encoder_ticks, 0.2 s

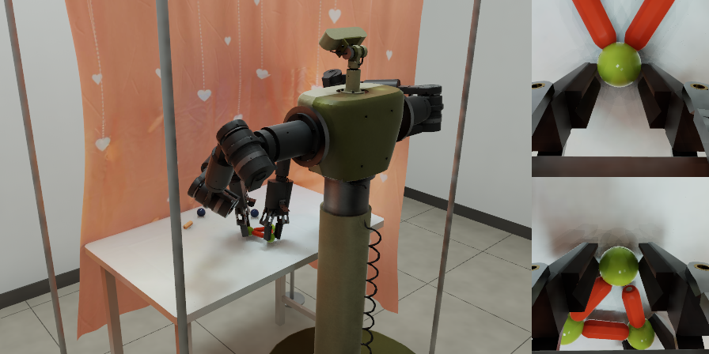R joints -6 115 -19 -77 -94 -62 106, 278 55 34, 0 18 -98, 4 98 18, 33. L joints -128 -101 150 -79 -38 103 69, 386 87 26, -12 -12 -99, -69 72 0, 33. Camera -988 1149 863, 72 -60 -34, -64 -77 0
1981,3351,1830,1170,974,1337,3253,33,587,898,3754,1153,1612,3217,2832,33

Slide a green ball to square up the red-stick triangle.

1975,3350,1842,1174,967,1324,3261,23,587,898,3754,1153,1612,3217,2832,22
